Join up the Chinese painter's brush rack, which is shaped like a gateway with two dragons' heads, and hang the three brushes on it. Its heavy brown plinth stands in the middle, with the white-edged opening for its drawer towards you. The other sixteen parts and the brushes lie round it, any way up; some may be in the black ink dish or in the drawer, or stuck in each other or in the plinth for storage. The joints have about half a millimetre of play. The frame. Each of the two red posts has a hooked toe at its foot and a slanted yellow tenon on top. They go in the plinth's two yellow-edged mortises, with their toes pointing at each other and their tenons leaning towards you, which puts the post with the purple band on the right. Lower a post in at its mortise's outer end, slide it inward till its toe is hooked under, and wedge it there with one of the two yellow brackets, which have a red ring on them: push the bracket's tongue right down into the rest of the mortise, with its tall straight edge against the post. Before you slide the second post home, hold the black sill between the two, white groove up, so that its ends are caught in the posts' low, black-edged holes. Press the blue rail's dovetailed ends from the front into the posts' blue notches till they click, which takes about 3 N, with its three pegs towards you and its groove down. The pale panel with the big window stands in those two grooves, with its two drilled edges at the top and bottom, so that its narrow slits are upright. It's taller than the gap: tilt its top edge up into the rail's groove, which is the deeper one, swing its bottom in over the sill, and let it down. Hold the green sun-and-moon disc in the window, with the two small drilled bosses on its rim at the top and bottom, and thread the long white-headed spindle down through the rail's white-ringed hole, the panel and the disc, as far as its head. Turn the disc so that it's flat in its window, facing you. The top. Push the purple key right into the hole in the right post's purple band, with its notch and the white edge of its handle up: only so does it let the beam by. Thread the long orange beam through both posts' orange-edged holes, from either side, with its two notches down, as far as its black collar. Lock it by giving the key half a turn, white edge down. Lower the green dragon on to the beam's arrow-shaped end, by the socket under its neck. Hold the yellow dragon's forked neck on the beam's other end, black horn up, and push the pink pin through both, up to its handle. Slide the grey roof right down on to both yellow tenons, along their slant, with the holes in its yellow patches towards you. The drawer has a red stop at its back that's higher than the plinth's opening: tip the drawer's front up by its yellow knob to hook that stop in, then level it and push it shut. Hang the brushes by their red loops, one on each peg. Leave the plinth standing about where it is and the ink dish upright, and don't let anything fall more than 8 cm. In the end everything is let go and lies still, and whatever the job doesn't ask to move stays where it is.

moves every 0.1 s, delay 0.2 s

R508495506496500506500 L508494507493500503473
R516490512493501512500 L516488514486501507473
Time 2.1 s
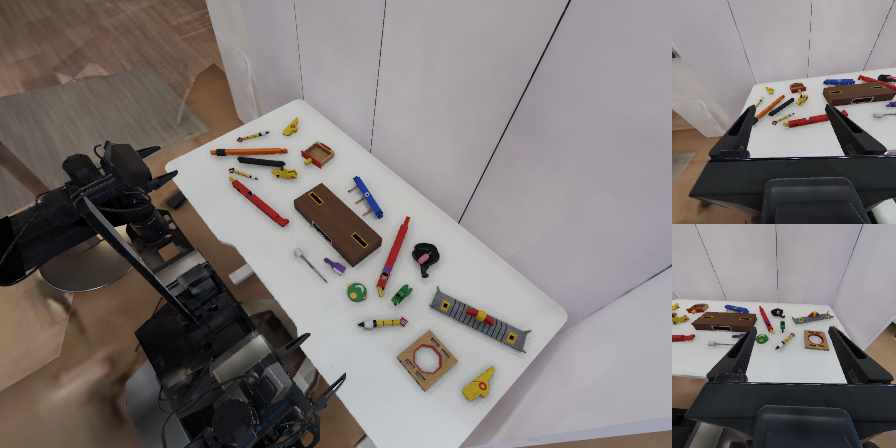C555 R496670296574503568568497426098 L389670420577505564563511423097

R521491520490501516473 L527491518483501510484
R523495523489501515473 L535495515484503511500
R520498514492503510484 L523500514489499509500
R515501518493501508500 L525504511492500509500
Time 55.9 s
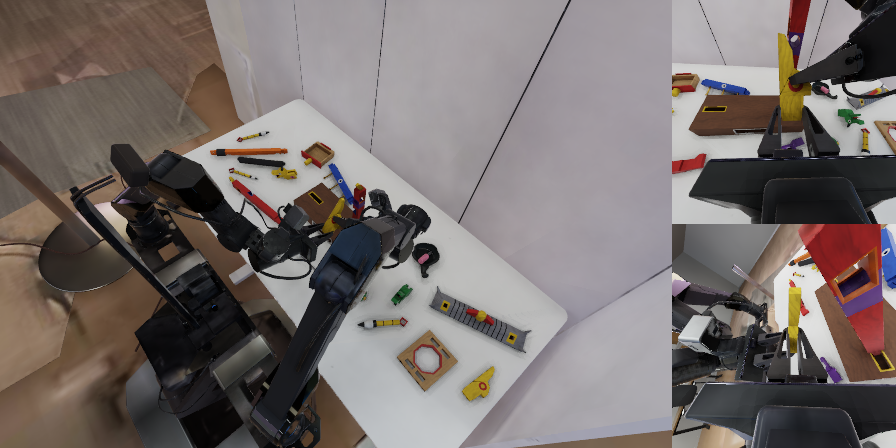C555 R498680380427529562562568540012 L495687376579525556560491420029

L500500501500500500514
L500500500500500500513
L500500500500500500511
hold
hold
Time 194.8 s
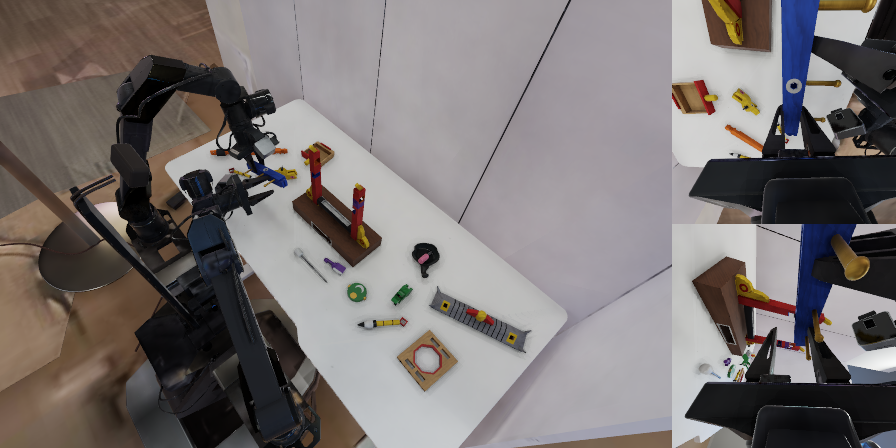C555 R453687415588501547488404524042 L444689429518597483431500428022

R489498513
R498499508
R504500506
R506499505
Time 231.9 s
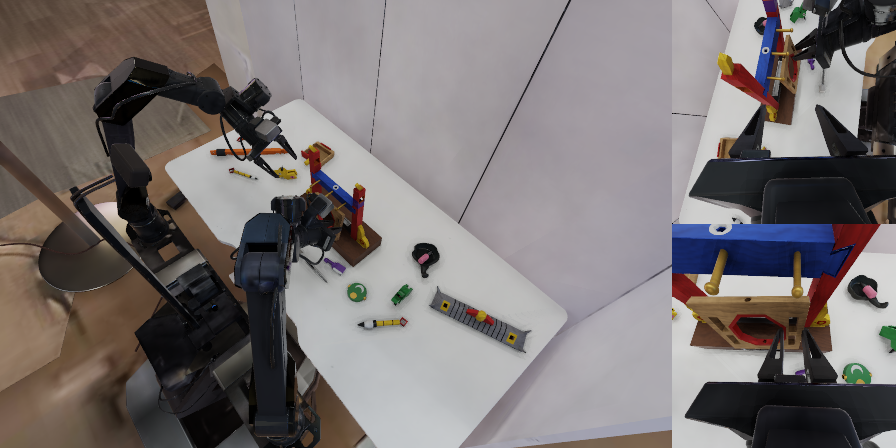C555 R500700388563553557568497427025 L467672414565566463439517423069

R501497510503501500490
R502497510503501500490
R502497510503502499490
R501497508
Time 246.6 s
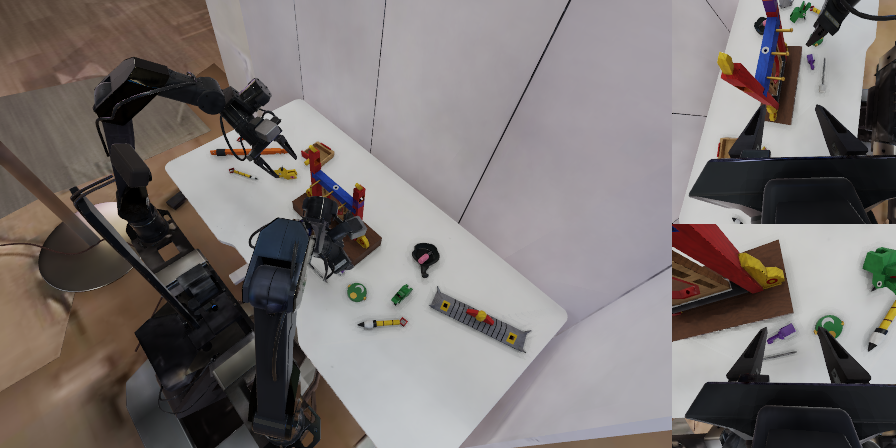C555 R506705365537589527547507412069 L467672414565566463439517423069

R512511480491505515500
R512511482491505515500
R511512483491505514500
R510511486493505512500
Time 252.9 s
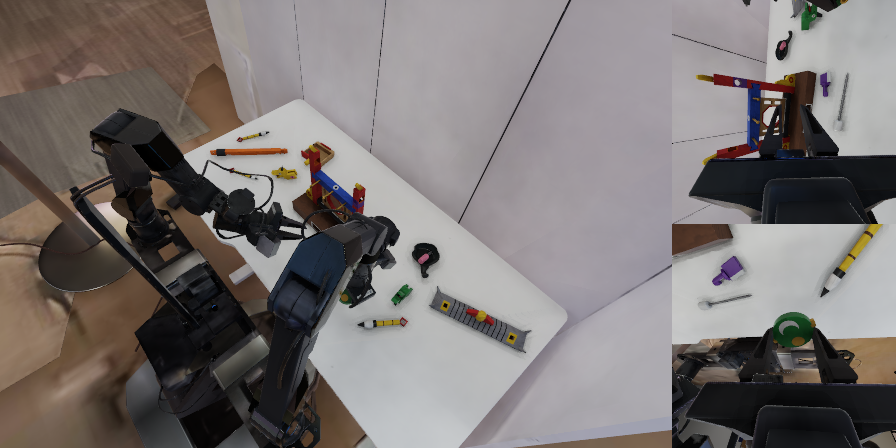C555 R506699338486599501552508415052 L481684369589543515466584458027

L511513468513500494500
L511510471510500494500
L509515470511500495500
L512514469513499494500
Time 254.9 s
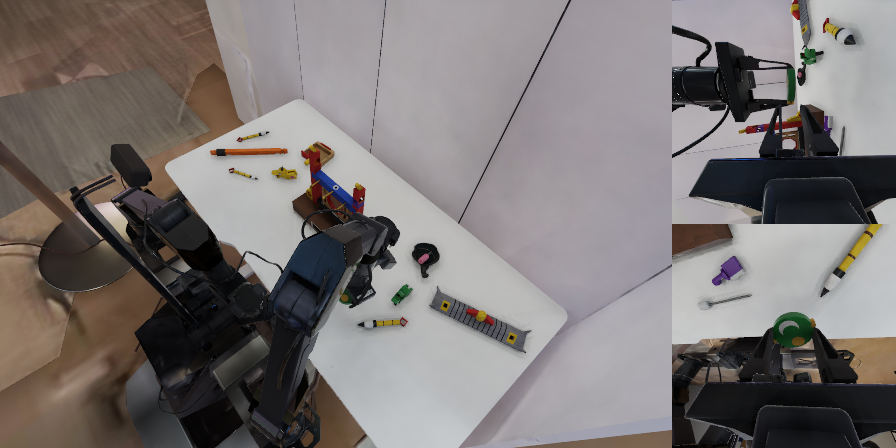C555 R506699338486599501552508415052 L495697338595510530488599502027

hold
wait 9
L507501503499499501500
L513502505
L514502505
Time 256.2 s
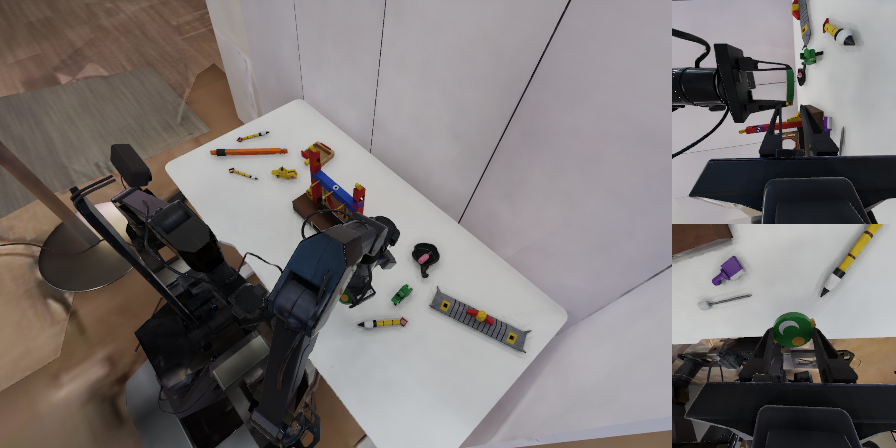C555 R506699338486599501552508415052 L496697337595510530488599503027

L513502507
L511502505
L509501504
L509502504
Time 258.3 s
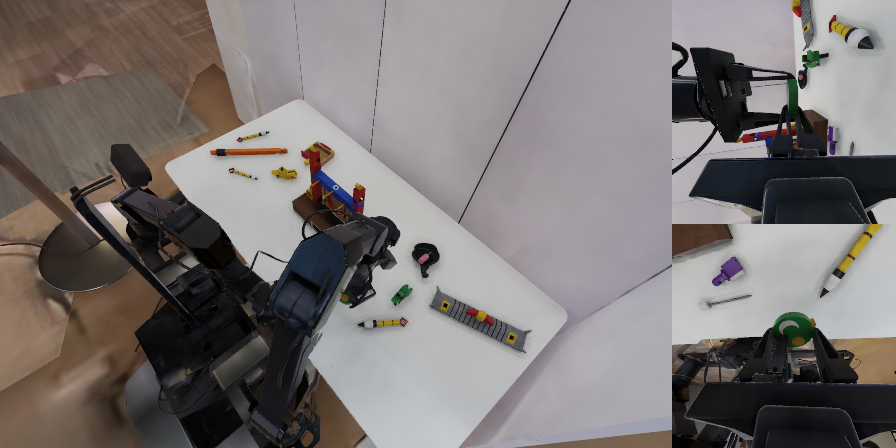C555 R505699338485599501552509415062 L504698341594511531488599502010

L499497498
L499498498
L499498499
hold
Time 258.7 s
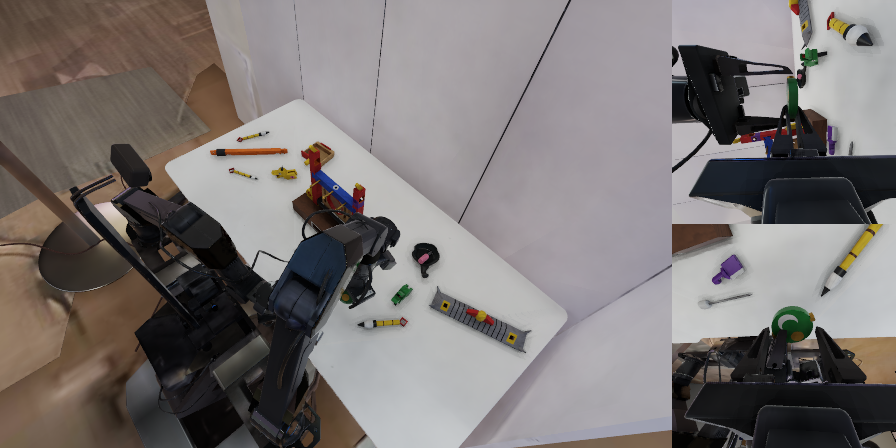C555 R505699338485599501552509415063 L505699341594511532487599502010

hold
hold
hold
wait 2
R502489500
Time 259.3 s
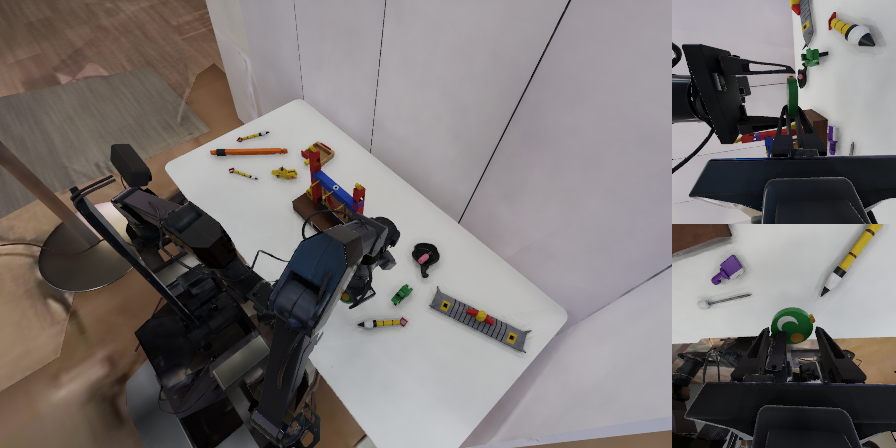C555 R505699338486599501552509415063 L505698341594511532488599502010

R504478500
R505472502
R506470502
R504481501
R503492501
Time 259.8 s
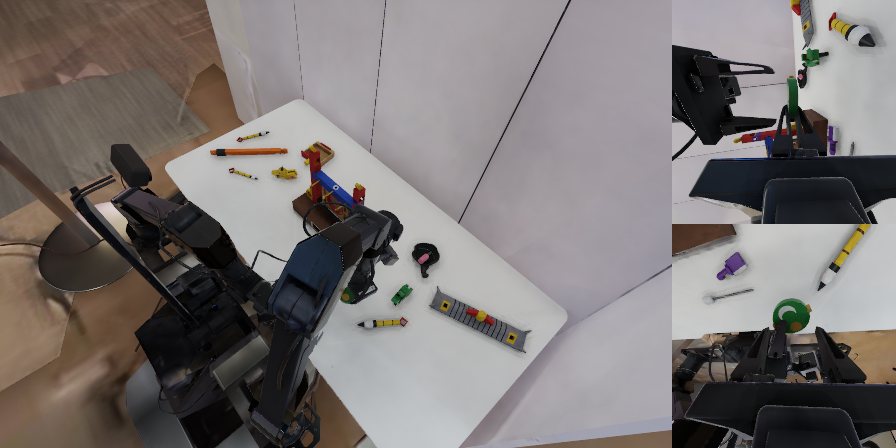C555 R506691338485599500552508415063 L505698341594511532488599502010

R501498500
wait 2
R500490501507504500500 L499489505495499499491
R500480503513508499500 L497478509491499497491
R500477502516510498500 L500469516486498494491
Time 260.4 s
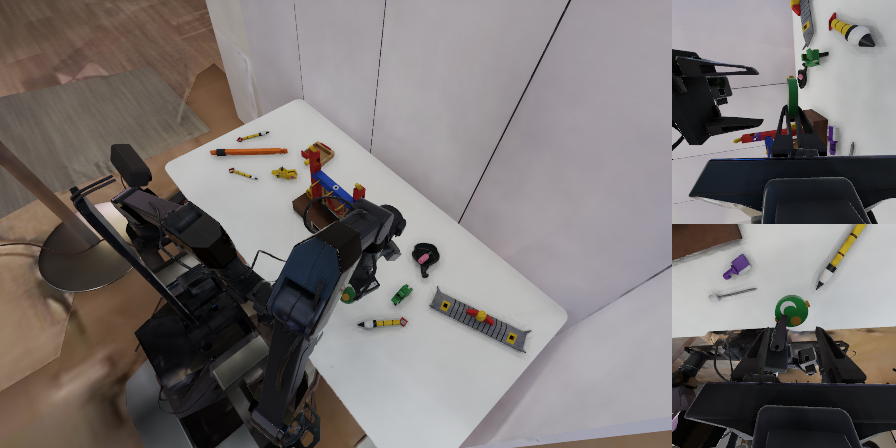C555 R507688338485599503551510414063 L504698341594512532488599500010

R499480502517509498500 L504470520483497492491
R498485502517509498500 L507476525482496493491
R499487502517510498500 L507480525483497494491
R499488502517509498463 L508480524483497494491
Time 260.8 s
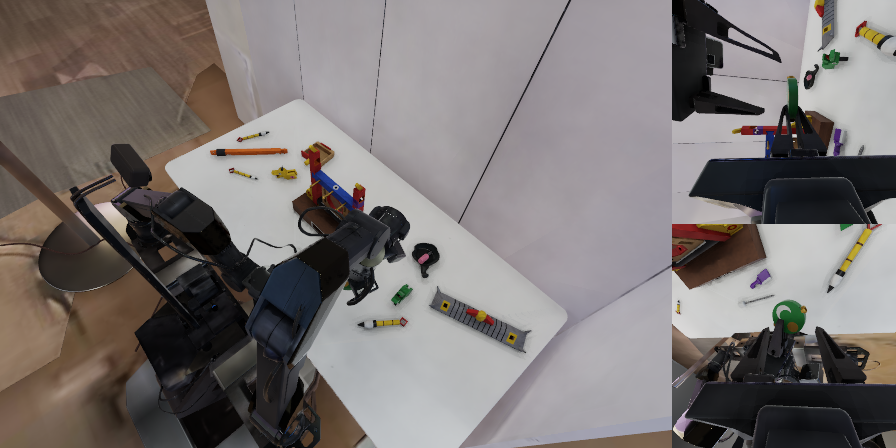C555 R507681340490596528539529413063 L505687347594509532498597477010

R499489501516509498463 L508481524483497493491
R498489501516509498476 L509481525483497493491
R498490502516508498495 L509483523484497493491
R498494501511505499500 L506488517490498496491
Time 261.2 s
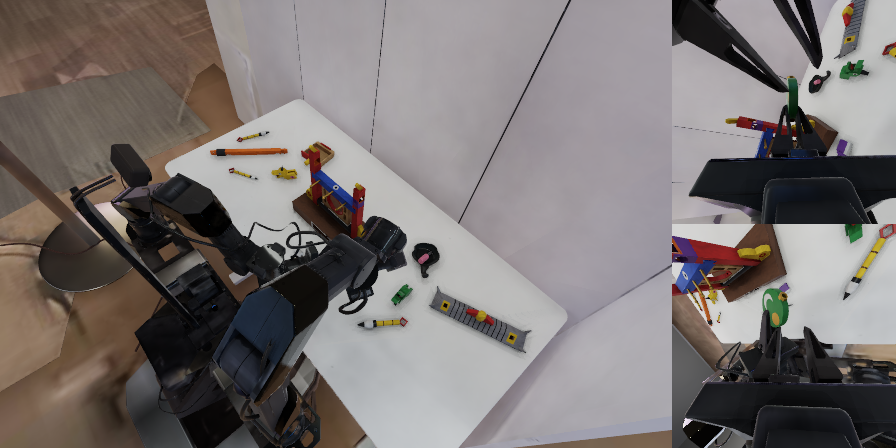C555 R507676342497587549529548417027 L508679355594508533509588454010

R498494501511506499500 L503495508496499499491
R499492503514508499500 L501500503
R497491504516508498500
R496492505517508498500
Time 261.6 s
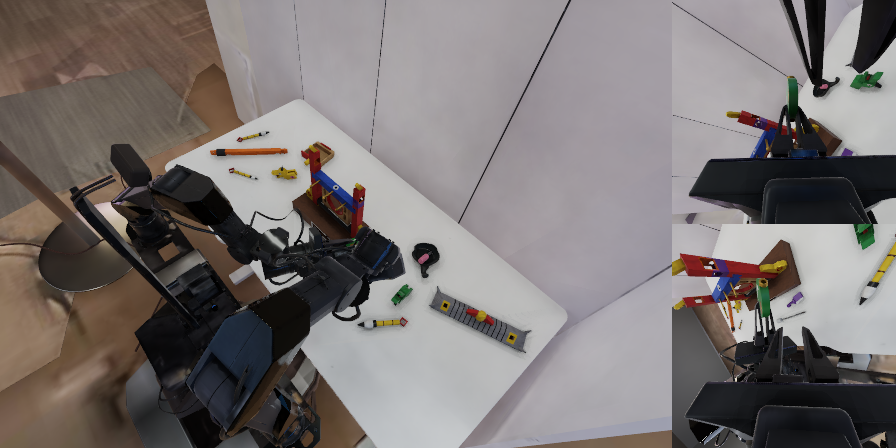C555 R507673343504577564522562424027 L509676359594508534513583446010

R496494505516508498500
R497495505516508498500
R498498506512506498500
R498502506507503499500
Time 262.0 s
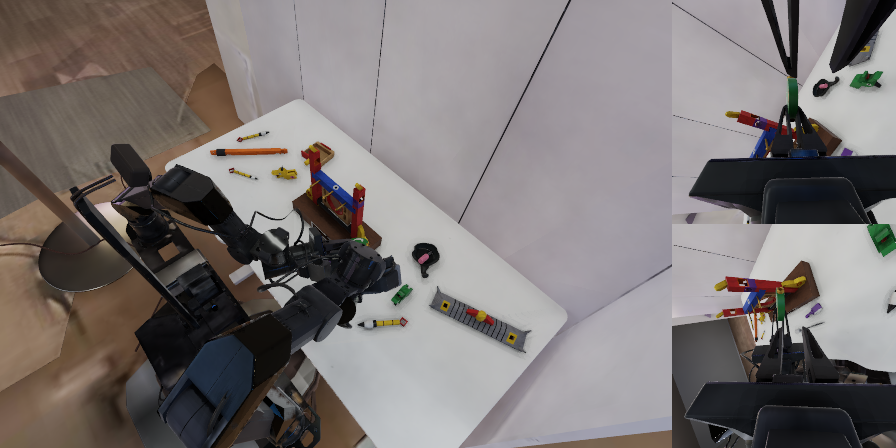C555 R507670345516559579514578439027 L509676359594508534513583446010

R498503508505502500500
R499503508506502500500
R499503506504502500500
R498504503
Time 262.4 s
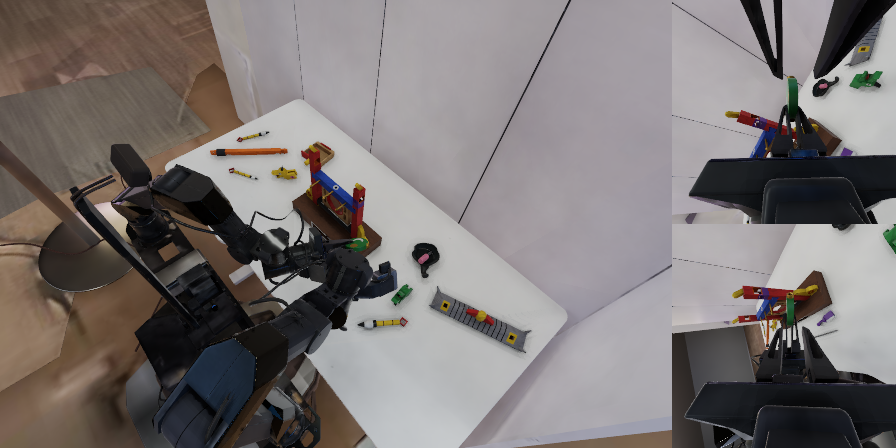C555 R507669348521550584513584446027 L509676359594508534513583446010

R498502502
R498502501
R498501501
hold
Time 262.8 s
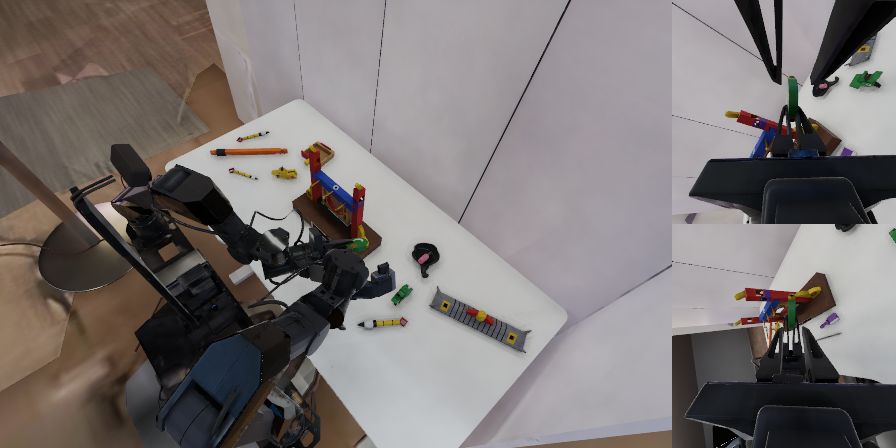C555 R507670349523550584512584447027 L509676359594508534513583446010

hold
hold
hold
hold
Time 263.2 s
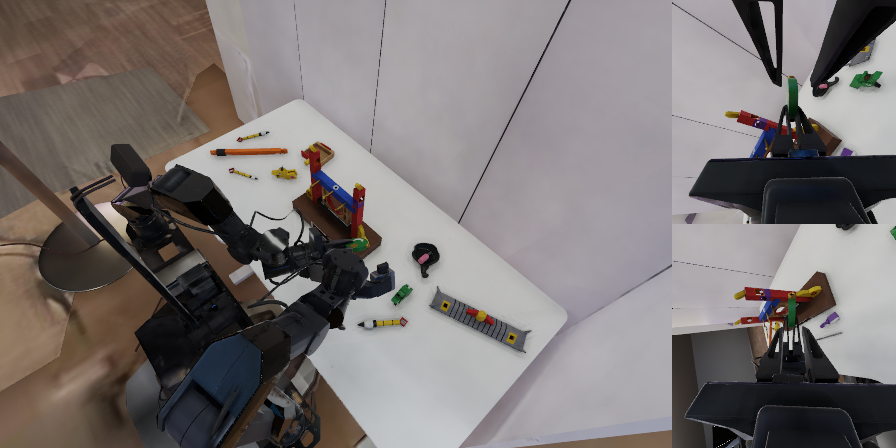C555 R507670349522550584512584447027 L509676359594508534513583446010

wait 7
R503503507500498501500
R505505512500497501500
R507506513
R505503511
R504502510
R502502508500499500500
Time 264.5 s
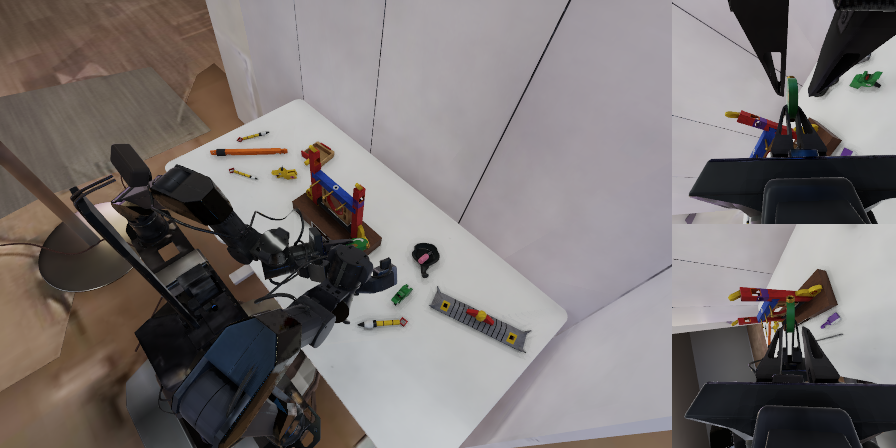C555 R508673353519551584512584447027 L509676359594508534513583446010

R502502508
R502502508
R502502508
R502501506
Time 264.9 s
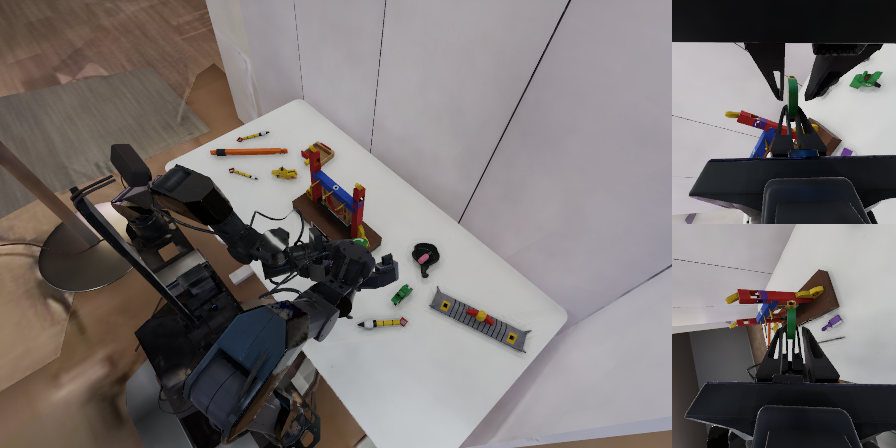C555 R509674355519551584512584446027 L509676359594508534513583446010

R502499504501500500473
R501498502501500500473
R501498501501500500486
R501498500500501500491
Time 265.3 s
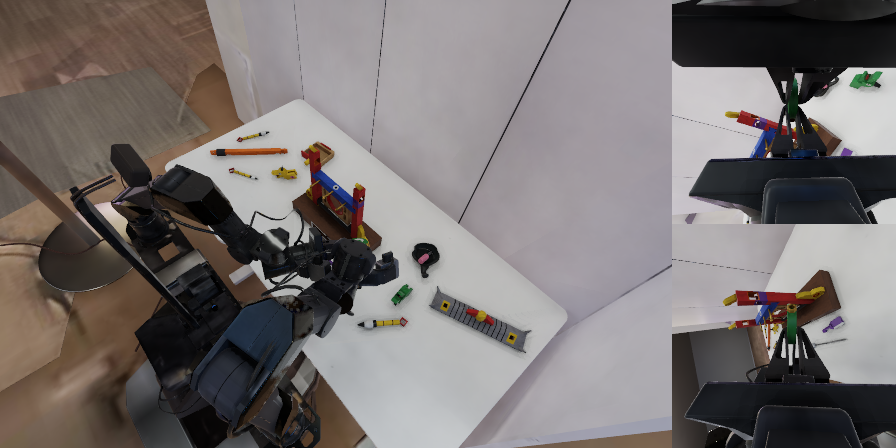C555 R509675357518551584512584447010 L509676359594508534512583446010

R501499500500501500491
R501498501500500500491
hold
R501498500
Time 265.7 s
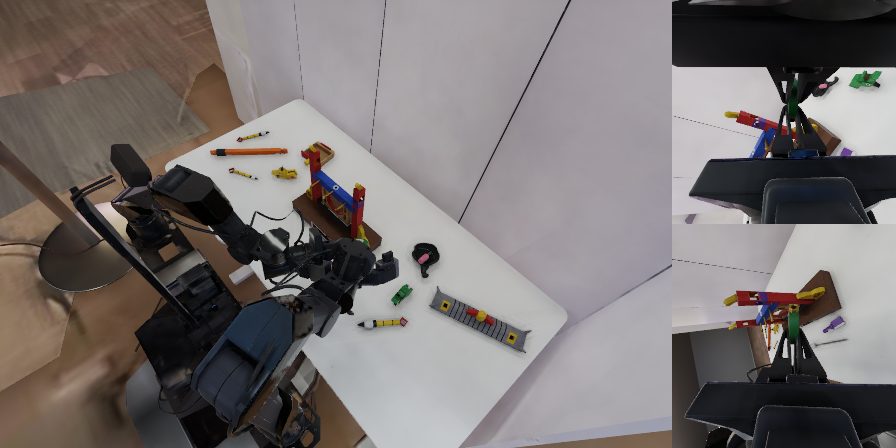C555 R509675357518551584512584447010 L509676359594508534512583446010

hold
hold
L500500500500500500514
L500500500500500500513
L500500500500500500511
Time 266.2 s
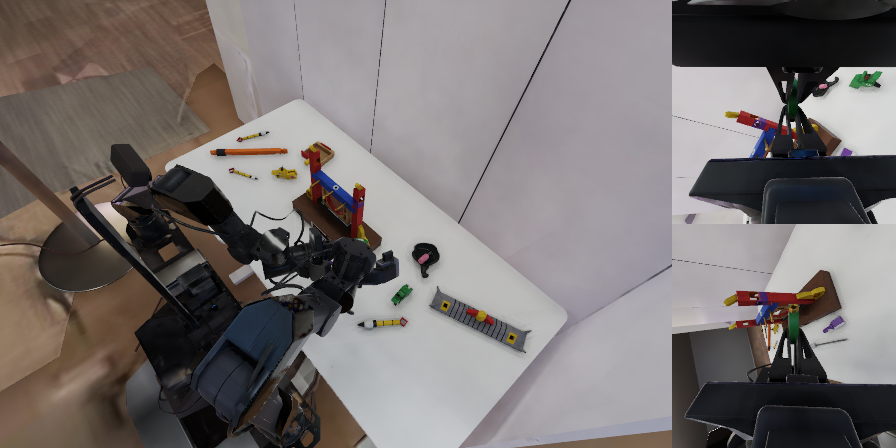C555 R509675357518551584512584446010 L509676359594508534512583446011

hold
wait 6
L492500497
L485500494
L482499492
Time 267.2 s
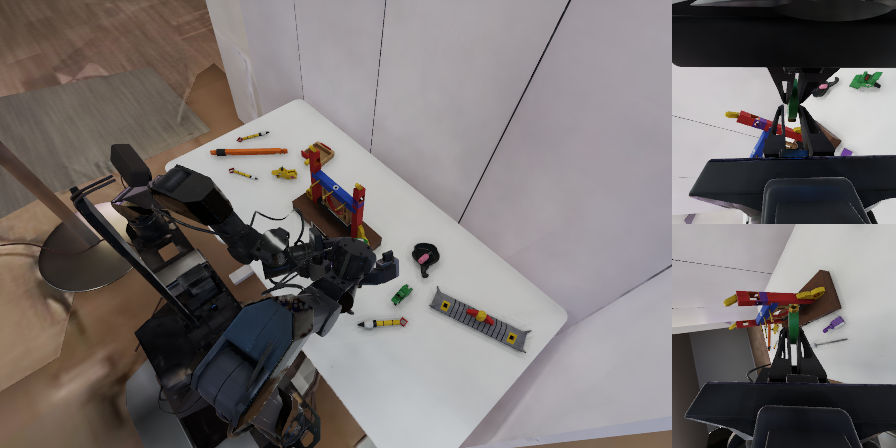C555 R509675357518551584512584446010 L509676359594508534513583446021

L488499494
L491499497
L491500498
L490500497
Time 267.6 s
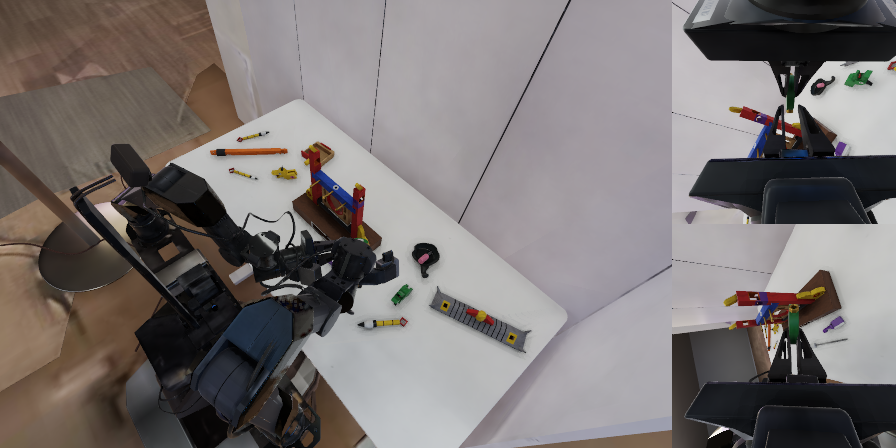C555 R509675357518551584512584446010 L504676357594508534513583446021

L490499496
L491499497
L492499497
L493500498
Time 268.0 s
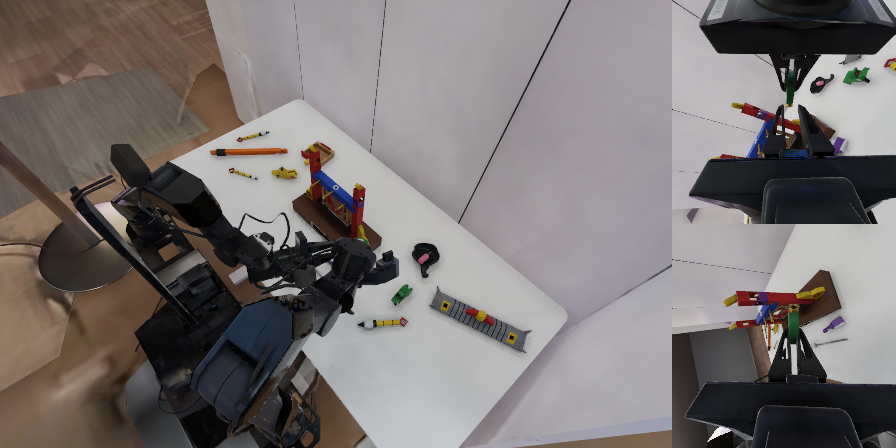C555 R509675357518551584512584446010 L501675356594508534513583446021

L495500499
L498500500
hold
hold
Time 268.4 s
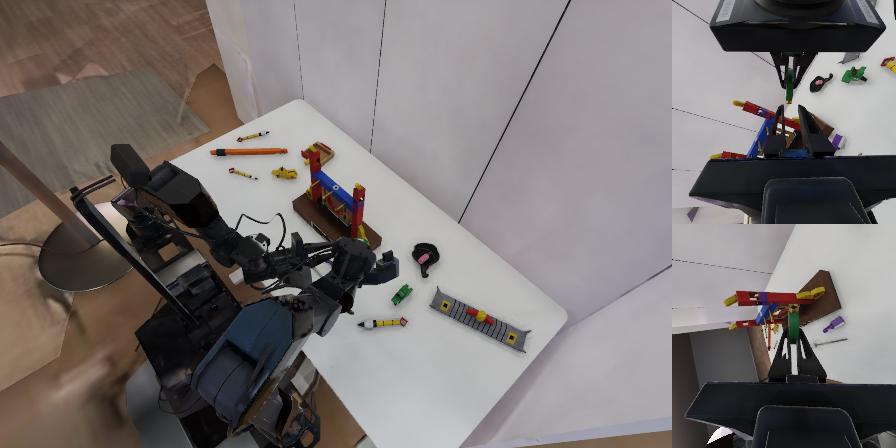C555 R509675357518551584512584446010 L499675356594508533512583446021

L495500502493501500500
L492499505487503501500
L491500507484503502500
L491502509482502502500
L491506510482501502514
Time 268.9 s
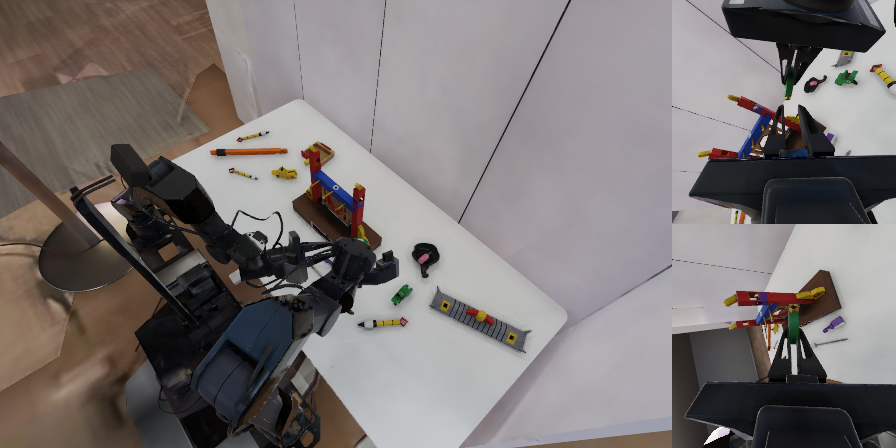C555 R509675357518551584512584446010 L497675356595513529511573433021

L491508510483501503514
L491508509482501504508
L492508510482500504500
L492507510482499504500
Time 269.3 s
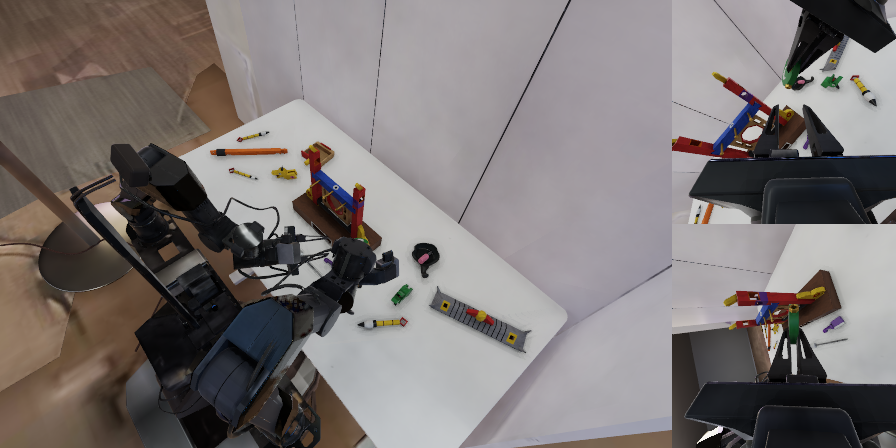C555 R509675357518551584512584446010 L493678359595523523508552415035

L492508509482498504500
L492508509482498505500
L493508508482498505500
L493508509483497505500
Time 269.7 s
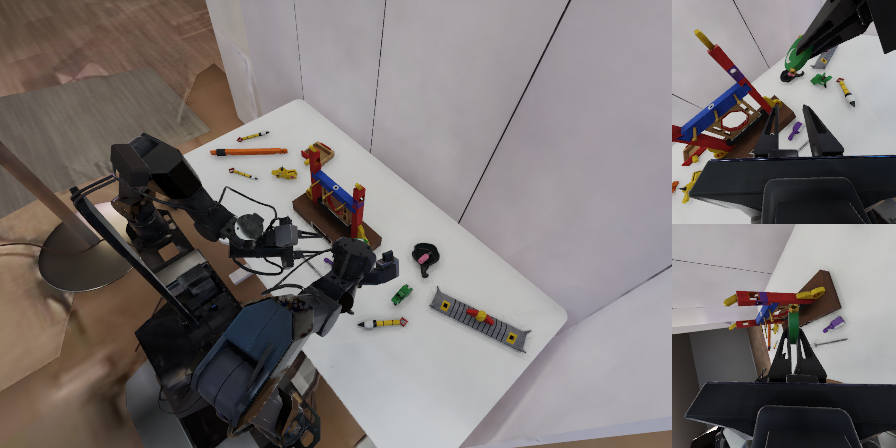C555 R509675357518551584512584446010 L490681362593533517508528404035

L493508509483496505500
L493509509483496506500
L493508509483495506500
L493508509483494506500
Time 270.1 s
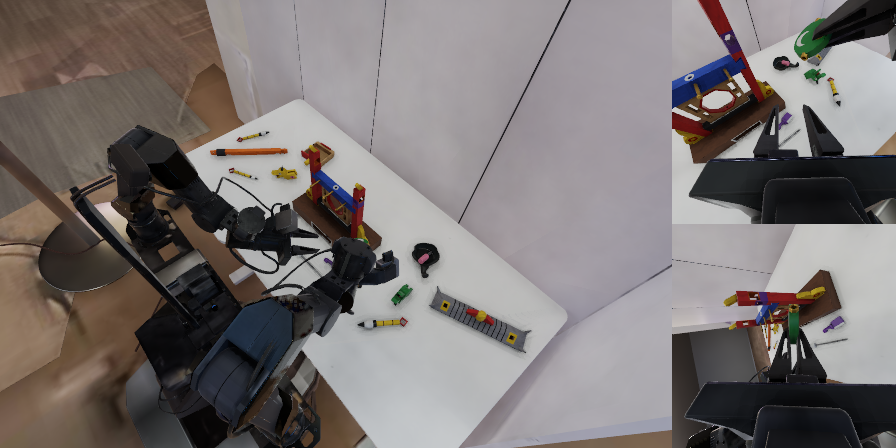C555 R509675357518551584512584446010 L488685364590543512512503401035

L493508508483495506500
L494508508483494506500
L495507508483493506500
L495507507484493506500
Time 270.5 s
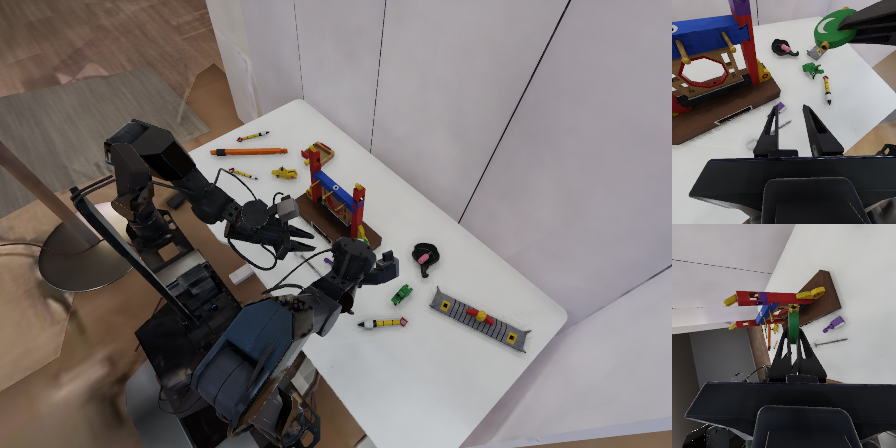C555 R509675357518551584512584446010 L485688367585552507521479404035

L495506507484493506500
L495505507483493506500
L496505507484492507500
L496506508485491507500
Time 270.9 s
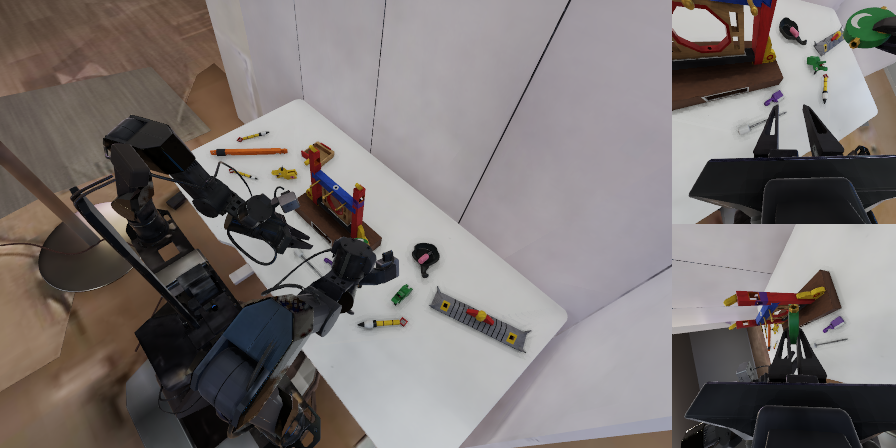C555 R509675357518551584512584446010 L483691369580561502533459415035

L496506507484491506500
L495506507484491507500
L495506507485491507500
L496506507486490507500
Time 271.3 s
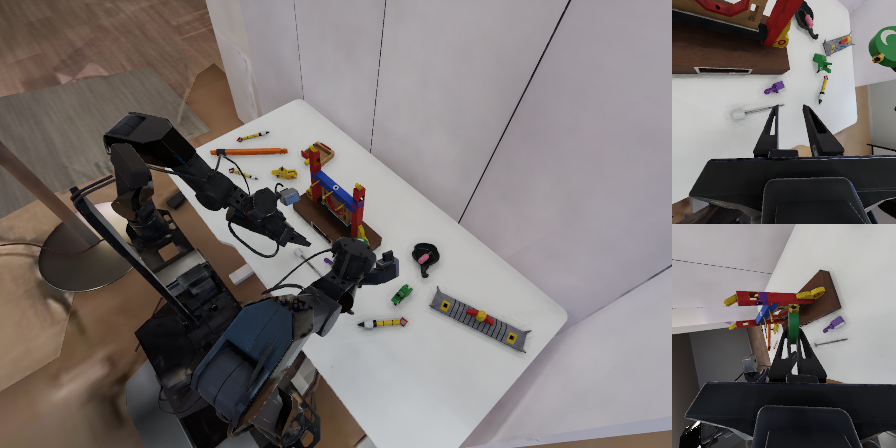C555 R509675357518551584512584446010 L480694371573568497548445431035

L496507507486490507500
L496508506486489508500
L496509507486489508500
L496508506486489508500
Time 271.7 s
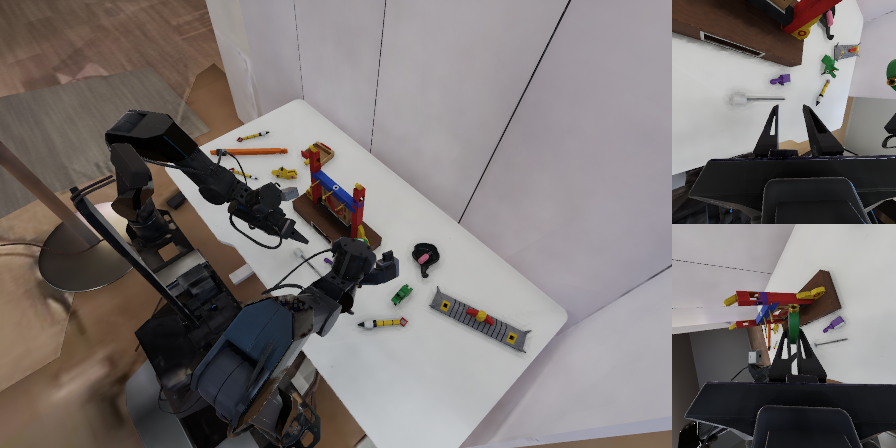C555 R509675357518551584512584446010 L478697373567574493563439452035

L496509507486489508500
L496509507487489508500
L496509507487488508500
L496509507488488509500
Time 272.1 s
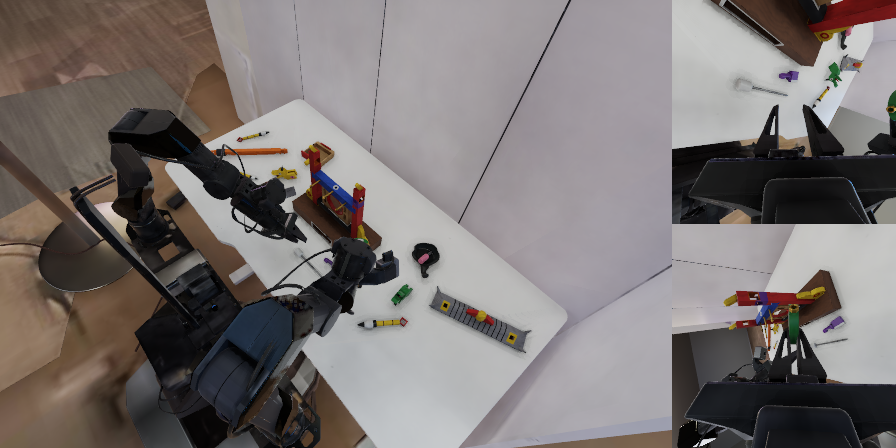C555 R509675357518551584512584446010 L476700375561579488575438475035

L497509506488488509500
L497509506488488509500
L496509506488487509500
L496509507488487509500
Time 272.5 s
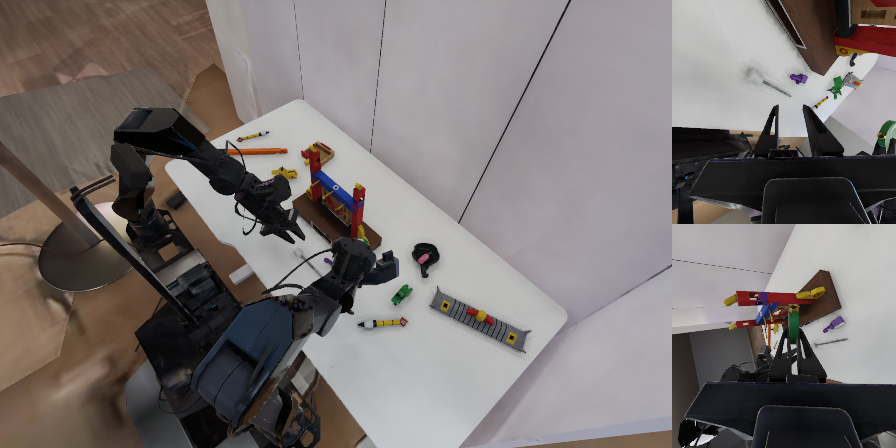C555 R509675357518551584512584446010 L475703377553583483584446500035

L497509506488487509500
L497509507489487509500
L497510506489487509500
L497510506489487509500
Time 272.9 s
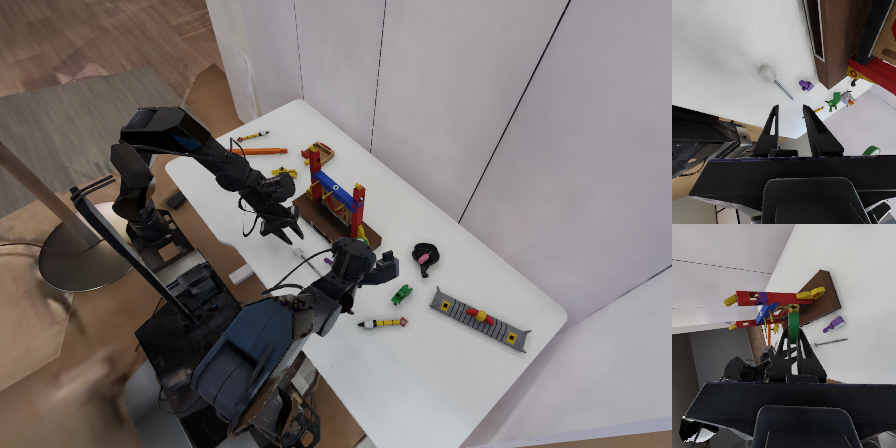C555 R509675357518551584512584446010 L473706379547586478588458524035

L497510506489487510500
L496510506490487510500
L497510506490486510500
L497511505490487510500
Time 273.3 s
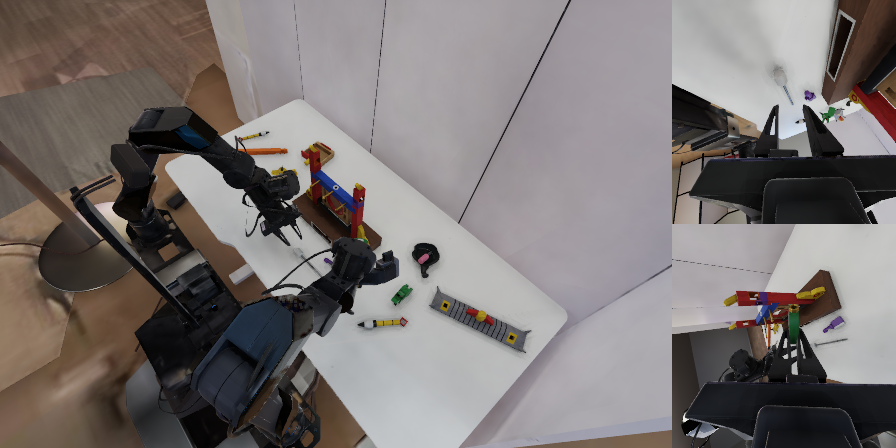C555 R509675357518551584512584446010 L471709381540588473585475546035

L498510505492488509500
L499508504494491506500
L499507502495494504500
L500508501495494504500
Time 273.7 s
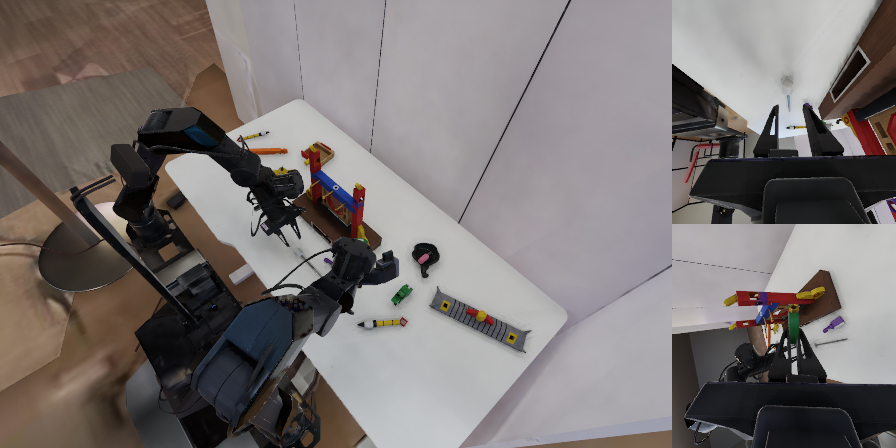C555 R509675357518551584512584446010 L470713382535589470578490562035

L500509501496494505500
L500509501496494505500
L500505501497497503500
L500503501
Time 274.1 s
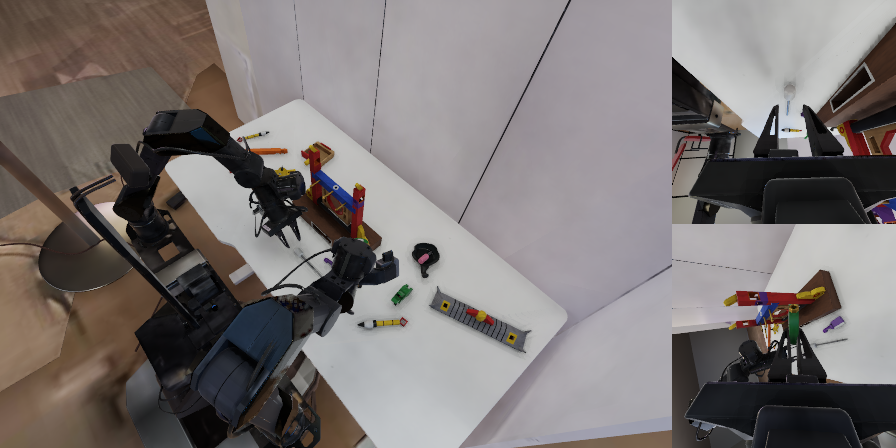C555 R509675357518551584512584446010 L470715382533589468573498568035

hold
hold
hold
hold
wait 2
